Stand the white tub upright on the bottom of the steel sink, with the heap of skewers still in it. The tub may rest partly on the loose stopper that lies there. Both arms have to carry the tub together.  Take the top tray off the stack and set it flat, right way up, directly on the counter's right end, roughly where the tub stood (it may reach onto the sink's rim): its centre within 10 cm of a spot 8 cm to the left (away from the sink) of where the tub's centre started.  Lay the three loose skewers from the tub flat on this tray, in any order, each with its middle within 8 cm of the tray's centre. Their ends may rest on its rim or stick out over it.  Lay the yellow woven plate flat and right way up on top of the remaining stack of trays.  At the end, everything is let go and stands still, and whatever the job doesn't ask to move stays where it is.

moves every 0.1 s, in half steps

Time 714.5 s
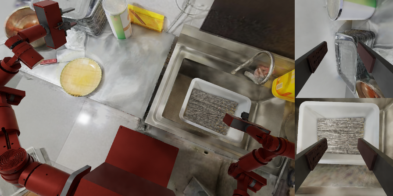C577 R612703273514592537594500465055e602688207 L411651383526554580484584449056e344643287 E500540

B503518514
B504518514
B504518513
B504518513
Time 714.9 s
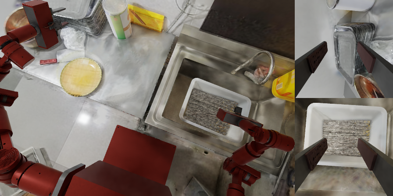C577 R605703279513592538595500468055e597688213 L401651384524554581485584448056e337643285 E500540

B503518513
B503518514
B503518514
B503518514
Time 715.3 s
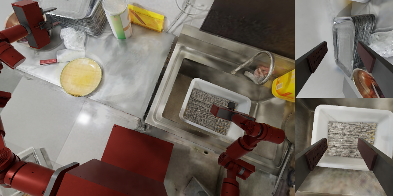C577 R599703284512592538595500470055e592688218 L392651384522554581486584448056e330643284 E500540

B503518513
B503518513
B503518513
B503518514
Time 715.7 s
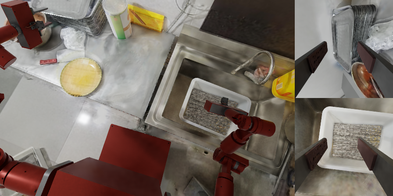C577 R590703290511592538596500473055e586688224 L381651384520554582488584448056e322643282 E500540

B503518514
B503518514
B503518514
B503518513
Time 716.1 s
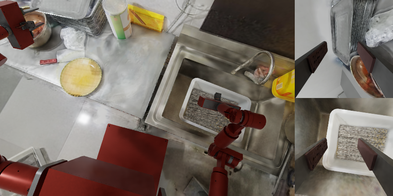C577 R583703296510592539597500476055e580688230 L371651384517554582489584447056e315643280 E500540

B503518513
B502513509
B501509506
hold
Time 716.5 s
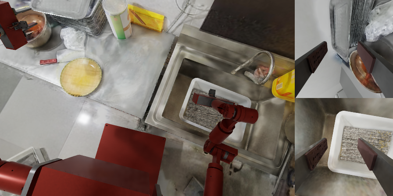C577 R577703299509592539597500478055e576688234 L364651383516554583490584447056e310643279 E500540

hold
hold
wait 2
L505520521500502500490
L511542540500502500490
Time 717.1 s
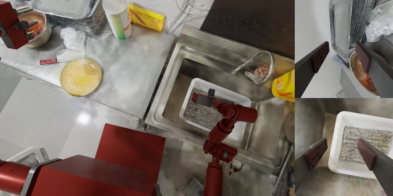C577 R576703300509592539598500478055e575688234 L364654386517554583490584447048e311645279 E500540

L521562557500502500500
L526572570500504500500
L524568568
L523560563
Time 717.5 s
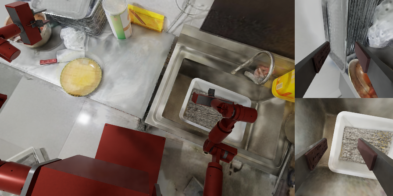C577 R576703300509592539598500478055e575688234 L368669400518554582489584447047e319652285 E500540

L517544549500502500500
L512530536
L512526534
L510524537
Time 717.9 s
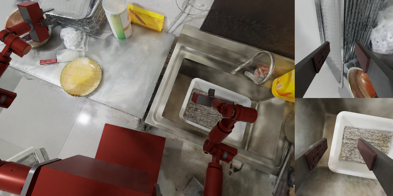C577 R576703300509592539598500478055e575688234 L371677409518554582489584447047e326655289 E500540

L510522537
L510522537
L508512519
L503500503
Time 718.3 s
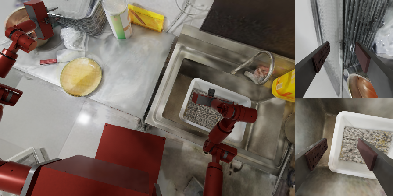C577 R577703300509592539598500478055e575688234 L372681415518554582489584447047e331655291 E500540

hold
hold
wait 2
L502500500500500500460
L502500500500500500460
